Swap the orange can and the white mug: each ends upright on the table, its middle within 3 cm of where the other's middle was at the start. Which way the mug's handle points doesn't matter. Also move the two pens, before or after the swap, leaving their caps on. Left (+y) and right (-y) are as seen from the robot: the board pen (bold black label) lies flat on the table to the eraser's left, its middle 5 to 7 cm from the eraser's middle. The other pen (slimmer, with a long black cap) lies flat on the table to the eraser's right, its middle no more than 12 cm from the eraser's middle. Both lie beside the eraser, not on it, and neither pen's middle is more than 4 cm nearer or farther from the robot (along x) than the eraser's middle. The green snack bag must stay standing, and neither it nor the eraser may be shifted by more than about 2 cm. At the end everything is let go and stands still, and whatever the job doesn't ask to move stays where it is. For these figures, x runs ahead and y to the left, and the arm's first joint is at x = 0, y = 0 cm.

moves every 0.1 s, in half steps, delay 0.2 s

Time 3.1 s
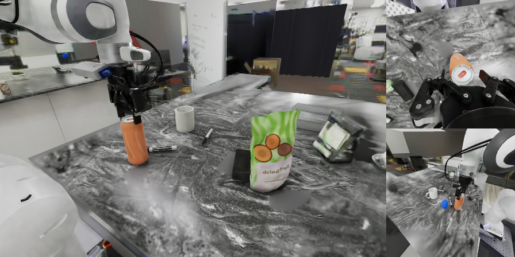C526 R449563383498600497425501567087e403480274

R505514508506498497500
R505510508506498497500
R505510508506498497460
R507510507506500497460
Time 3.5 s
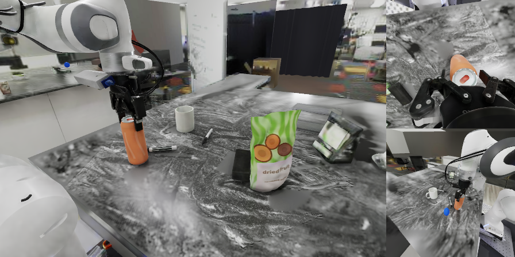C526 R449565383498600497426501567087e403479275

R507510505506500497460
R504508502504500498460
R502504500502498498460
R500504498502498498460
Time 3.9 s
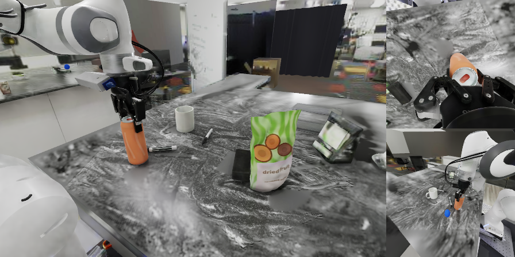C526 R449566384499600499426500567067e403480274

R502484498502498500460
R502464498
R502438498
R502414498
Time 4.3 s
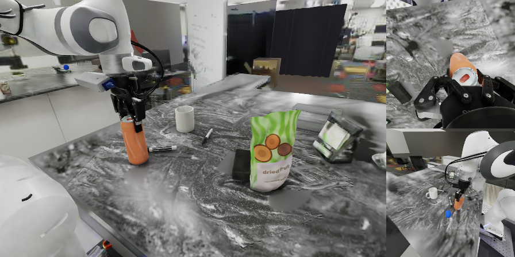C526 R449566384500600500425500567066e403480274

R502420496
R501434494
R503456492
R505468489494500501490
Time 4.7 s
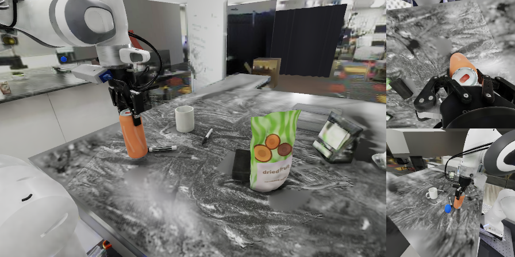C526 R449559385501600502425499566066e402481273

R505472489494500503490
R505472489494500501490
R505474491
R507482493
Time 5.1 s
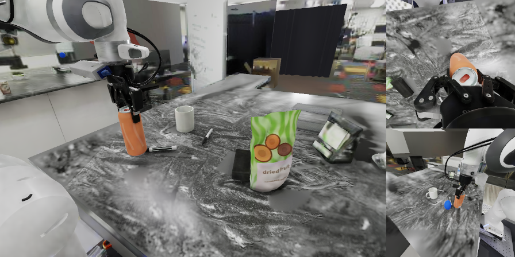C526 R449557385500600502425499566066e402481272

R508492495
R506500495
R504504498
R502506500
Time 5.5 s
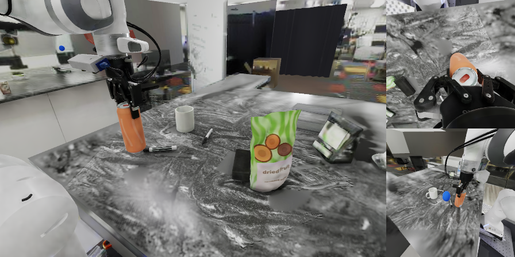C526 R449554384500600501425500566066e402481272

R502504502
hold
hold
hold
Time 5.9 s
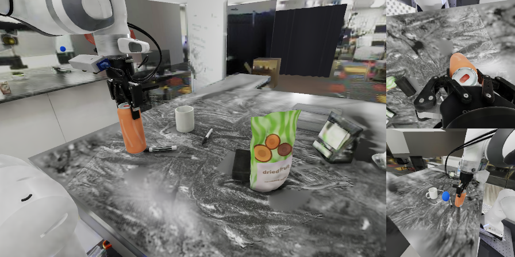C526 R449555384500600500425500566066e403480273

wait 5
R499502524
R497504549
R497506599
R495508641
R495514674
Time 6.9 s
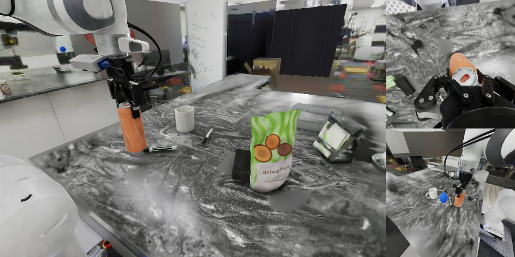C526 R449555388501600500424501565066e405479277

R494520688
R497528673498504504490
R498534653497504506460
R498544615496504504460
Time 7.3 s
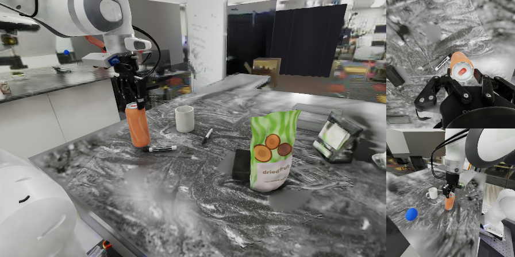C526 R448555411502600501424501565055e412474293

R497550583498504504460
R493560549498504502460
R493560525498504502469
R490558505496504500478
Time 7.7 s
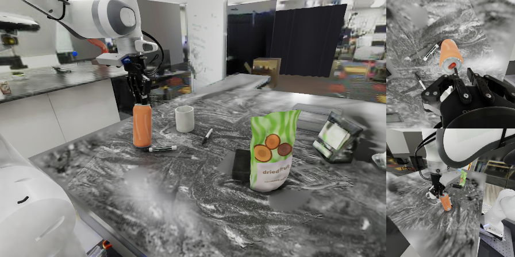C526 R449559426500600501424499565017e421472308

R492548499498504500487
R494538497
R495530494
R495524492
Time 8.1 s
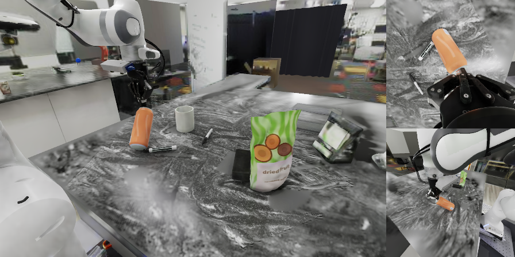C526 R448564427499600500424499565000e424472311

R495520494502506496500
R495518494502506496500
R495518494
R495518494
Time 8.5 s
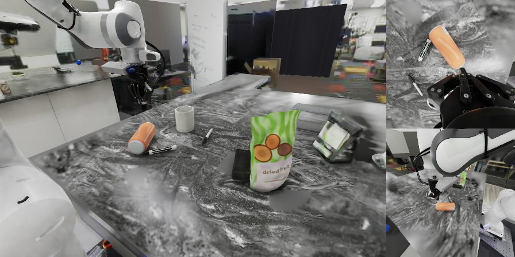C526 R448565427499600499424500565000e424472312

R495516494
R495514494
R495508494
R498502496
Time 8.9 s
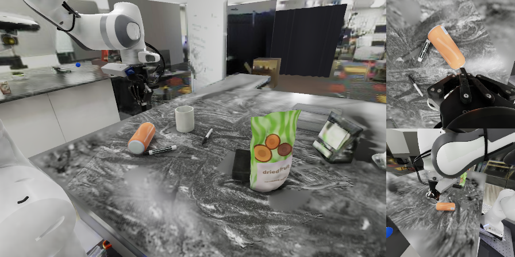C526 R448567427500600500425500566000e424472312

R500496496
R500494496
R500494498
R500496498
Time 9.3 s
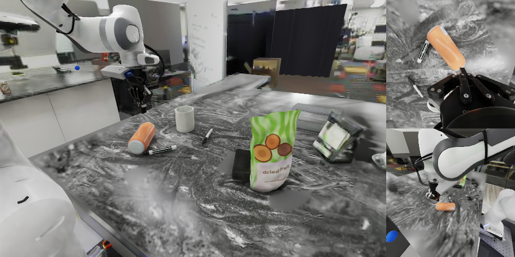C526 R448567427500600500426500567000e423472311

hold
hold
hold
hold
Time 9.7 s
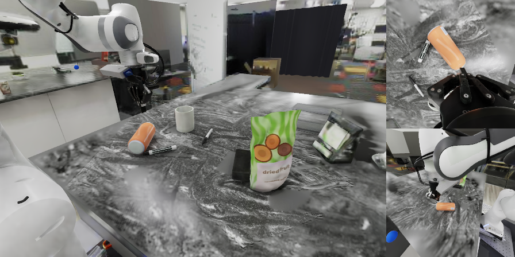C526 R448567427501600500426500567000e423472311

R499502494485486514540
R499502490471474525540
R499500488455462535540
R500498498450458542540
R501500508444456542540
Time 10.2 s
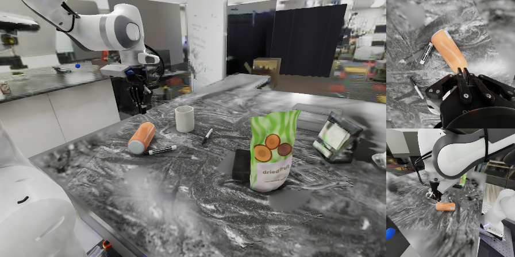C526 R447567422496599490421503561019e426473315

R503502510442454540540
R505502512440454537540
R505500512439454535540
R503498512437454531534
